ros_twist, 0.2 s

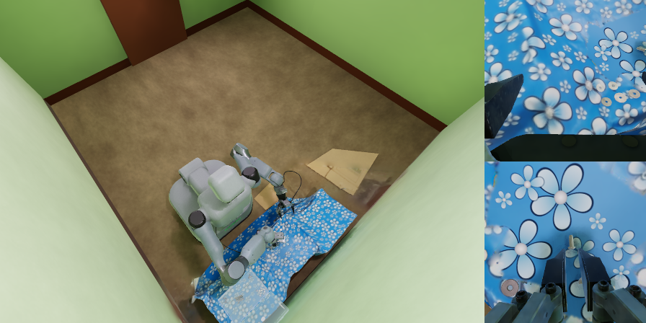R 373 148 34, 23 25 -94, 74 -67 0, 13. L 295 320 108, 77 -26 -59, -29 -96 4, 101. Camera 440 -253 1860, -36 31 -88, 66 76 0

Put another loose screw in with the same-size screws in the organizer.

right_twist: {linear: {x: 0.026, y: 0.030, z: -0.087}, angular: {x: 0.00, y: 0.00, z: 0.00}}
right_gripper: {position: 0.012}
left_twist: {linear: {x: 0.000, y: 0.000, z: 0.000}, angular: {x: 0.00, y: 0.00, z: 0.00}}
left_gripper: {position: 0.101}
